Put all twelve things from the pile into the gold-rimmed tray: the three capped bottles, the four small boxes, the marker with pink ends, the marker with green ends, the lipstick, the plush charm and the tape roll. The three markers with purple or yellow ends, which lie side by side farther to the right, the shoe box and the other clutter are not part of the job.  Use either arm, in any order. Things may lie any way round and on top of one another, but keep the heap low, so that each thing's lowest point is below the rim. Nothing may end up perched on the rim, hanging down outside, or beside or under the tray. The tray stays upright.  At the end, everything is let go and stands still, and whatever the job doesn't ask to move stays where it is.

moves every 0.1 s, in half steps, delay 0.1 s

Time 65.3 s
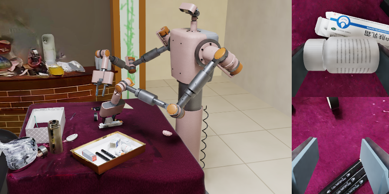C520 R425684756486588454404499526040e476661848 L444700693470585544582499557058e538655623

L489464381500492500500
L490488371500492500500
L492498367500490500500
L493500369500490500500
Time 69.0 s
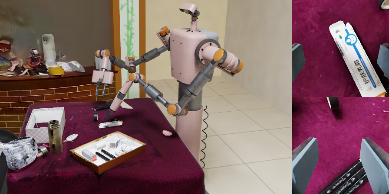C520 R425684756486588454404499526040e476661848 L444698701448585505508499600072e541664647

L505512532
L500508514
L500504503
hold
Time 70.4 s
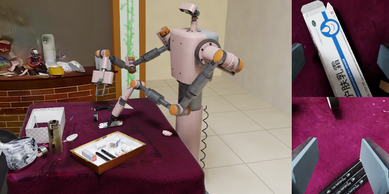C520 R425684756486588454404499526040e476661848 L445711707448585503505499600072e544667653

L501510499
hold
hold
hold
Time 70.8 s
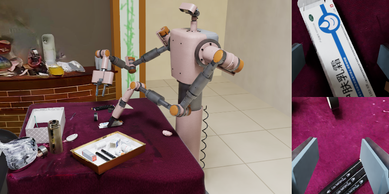C520 R425684756486588454404499526040e476661848 L445713707448585503505500600072e545668653

L499500499499500501495
L499500499499500501495
L500500500500500500492
L500500500500500500492
L500500500500500500492
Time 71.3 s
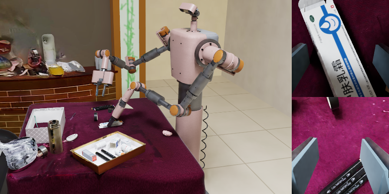C520 R425684756486588454404499526040e476661848 L445713707447585502505500600062e545668653

L500500500500500500492
L500500500500500500492
L500500500500500500492
L500500500500500500492
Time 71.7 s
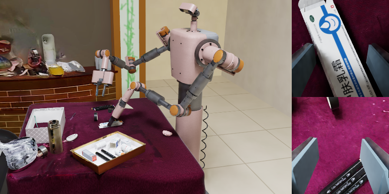C520 R425684756486588454404499526040e476661848 L445713707447585502505500600049e545668653

L500500500500500500492
L500500500500500500492
L500500500500500500492
L500500500500500500492
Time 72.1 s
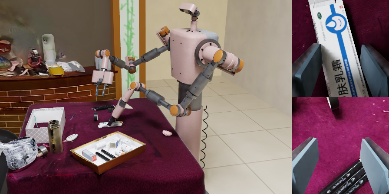C520 R425684756486588454404499526040e476661848 L445713707447585502505500600036e545668653

L500500500500500500492
L500500500500500500492
L500500500500500500492
L500502500500500500495
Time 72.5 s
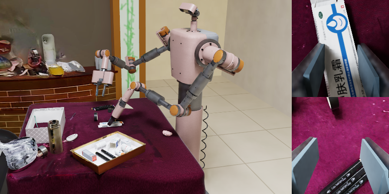C520 R425684756486588454404499526040e476661848 L445713707447585502505500600030e545668653

L500488500500502500495
L500476500501502499506
L500448494500508497500
L501426487499514496500
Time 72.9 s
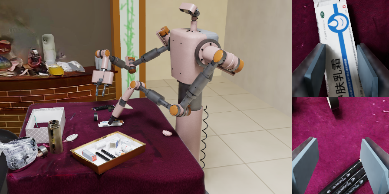C520 R425684756486588454404499526040e476661848 L446710708448586504507500600029e544667651

L500422453500522497500
L501426418499528496500
L503452387499526496500
L503474378500526497500
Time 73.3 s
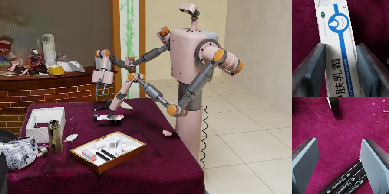C520 R425684756486588454404499526040e476661848 L446696696452587512526501597028e541663640

L505490371500528497500
L504496368500528497500
L505498371501526499500
L506498370501526499500
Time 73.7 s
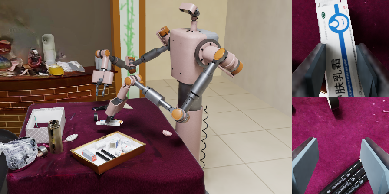C520 R425684756486588454404499526040e476661848 L448695671459589521547501588028e545660618

L507498374501528499500
L505498371503528500500
L506498373503526500500
L507498374504524501506
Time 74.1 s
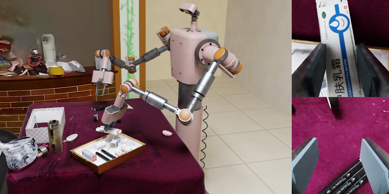C520 R425684756486588454404499526040e476661848 L450694646465588532567500575028e550654600

L505502383504524501500
L503506390504522501500
L504516407504518501500
L504526421504516501500
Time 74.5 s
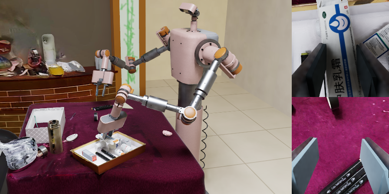C520 R425684756486588454404499526040e476661848 L451696623471587540580500560028e553647591

L503538442504514501500
L502546460503510500500e492502511
L500542480501508501500e492508514
L500538494
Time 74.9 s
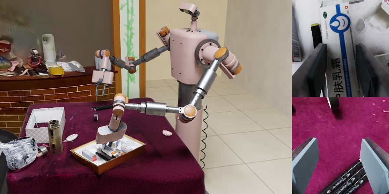C520 R425684756486588454404499526040e476661848 L452704611474586544586500551027e552645590

L501528499503502500500
L500520500
L500508500500500500516
L500502500500500500517
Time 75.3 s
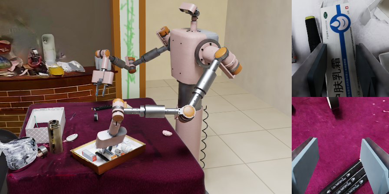C520 R425684756486588454404499526040e476661848 L451708611474585546587499550032e551646591

L500502500500500500506
hold
hold
hold
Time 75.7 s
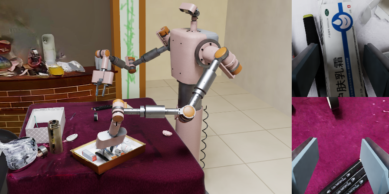C520 R425684756486588454404499526040e476661848 L451709611474585546587499550043e551646592

L500488500
L500476500
L499458518499494499500
L499446538499490499500
L503458575497488500500
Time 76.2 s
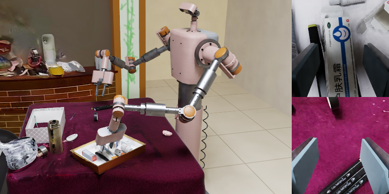C520 R425684756486588454404499526040e476661848 L451702614473585545585499553043e552646591

L503474603497484500500
L505488619496486501500
L505496622497486500500e500552552
L505500624497484500500e494552564
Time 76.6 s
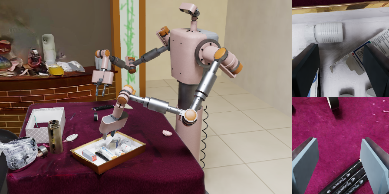C520 R425684756486588454404499526040e476661848 L451697633468586539577499564043e554652595

L504500626499484501500
L504500626499484501500
L504500623500484500500
L505500624500484503500
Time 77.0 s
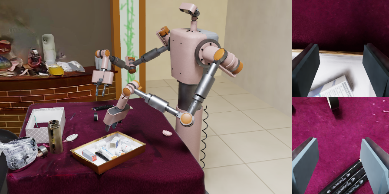C520 R425684756486588454404499526040e476661848 L452697658463587534566499575043e552661608

L504498623500484503500
L504498623499484501500
L504500623499484501500
L505500624500484503500
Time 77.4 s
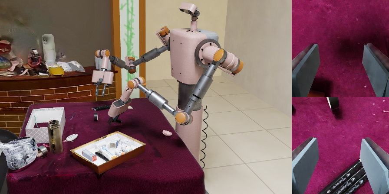C520 R425684756486588454404499526040e476661848 L452697683458586528555500584043e549666625

L505498624501484501500
L505500619501484501500e482500582
L504502612500484503500e485494577
L503506592500488503500
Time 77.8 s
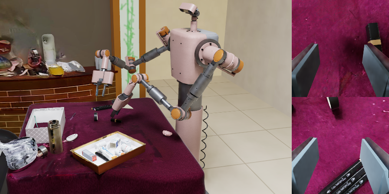C520 R425684756486588454404499526040e476661848 L453698707454586522543500590043e545668642

L504506576501492501500
L504508551
L502512532500498500500
L500508514
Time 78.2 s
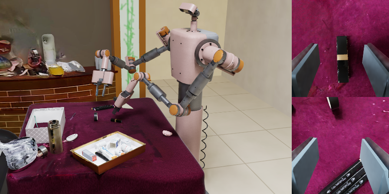C520 R425684756486588454404499526040e476661848 L454699720452585520538500593043e544667653

L500502503
hold
hold
L500512500
L500524497
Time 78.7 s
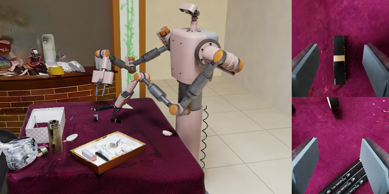C520 R425684756486588454404499526040e476661848 L454700721452585519537500593043e545668654

L500540494500498500500
L501552496
L501550499
L501542499
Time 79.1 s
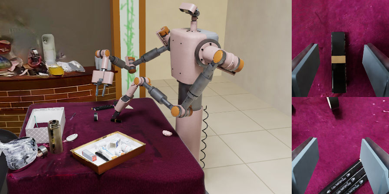C520 R425684756486588454404499526040e476661848 L453708721451585520537499593043e547670654

L501528499
L501520499
L500510500
hold
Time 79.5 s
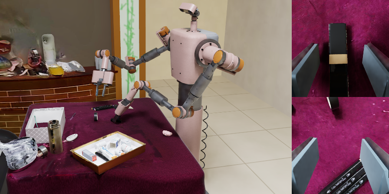C520 R425684756486588454404499526040e476661848 L453713721451585520537499593043e549671653

hold
hold
L500500500500498500495
L500500500500498500495
L500500500500500500492
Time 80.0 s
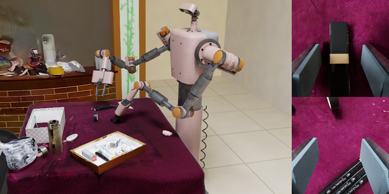C520 R425684756486588454404499526040e476661848 L453713721451585519536500593039e549671653

L500500500500500500492
L500500500500500500492
L500500500499500501492
L500500500500500500492
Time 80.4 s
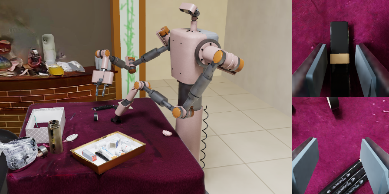C520 R425684756486588454404499526040e476661848 L453713721451585519536500593026e549671653

L501502499500500500492
L501500499500500500492
L500500500500502500492
L500500500500500500493
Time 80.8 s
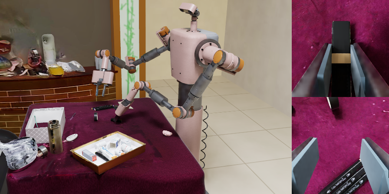C520 R425684756486588454404499526040e476661848 L453713721451585519536500593017e549671654

L500500500500500500495
L500500500500500500506
L500486500
L500472500
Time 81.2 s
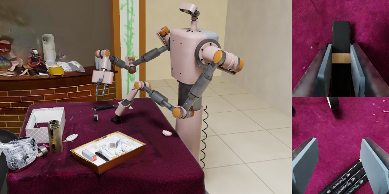C520 R425684756486588454404499526040e476661848 L454713721451585519536500593017e549671653

L498446490500504500500
L498424479500506500500
L495424439500508500500
L492436404500510500500
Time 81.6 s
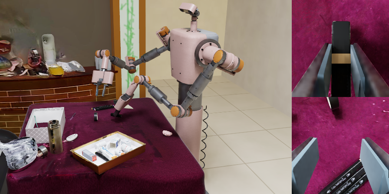C520 R425684756486588454404499526040e476661848 L454702718452585521540500592017e546669650

L489462379500508500500
L490482371500510500500
L492494367499510499500
L493500366499508499500
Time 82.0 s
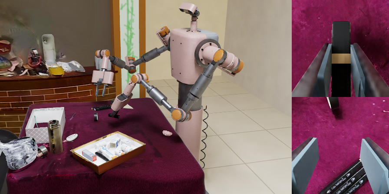C520 R425684756486588454404499526040e476661848 L452695694455586524547500588017e546667633

L490498366500508500500
L492498367501508499500e525476402
L493498366501508499500e525474408
L492498364500508500500
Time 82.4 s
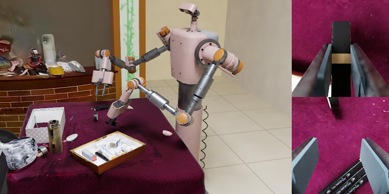C520 R425684756486588454404499526040e476661848 L451695668457586528554500584017e551663614

L492500364500508500500
L492498364500508500500
L493498366500508500500
L492498364501508501500
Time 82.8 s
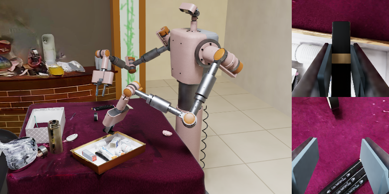C520 R425684756486588454404499526040e476661848 L450695641460586531562500579017e555657599

L492498367503508500500
L493498369501508499500
L492504376500506500500e494468477
L492510384500506500500e488470486
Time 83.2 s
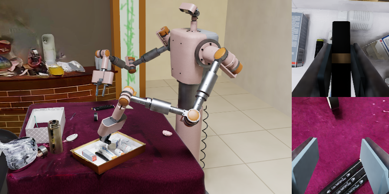C520 R425684756486588454404499526040e476661848 L448696615462586535568500573017e557649590

L494524405503506500500
L496536418503504500500
L499546443501502499500
L498550465501502499500
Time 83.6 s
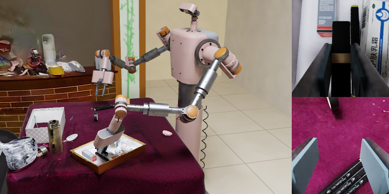C520 R425684756486588454404499526040e476661848 L447702595464585537572500570017e554644588

L500548483
L500542494501502499500
L500530500
L500520500
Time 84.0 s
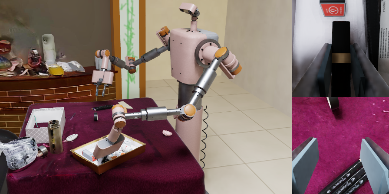C520 R425684756486588454404499526040e476661848 L448711592465586538573499568017e551643590

L500508500501500501514
L499502501501500501510
hold
hold
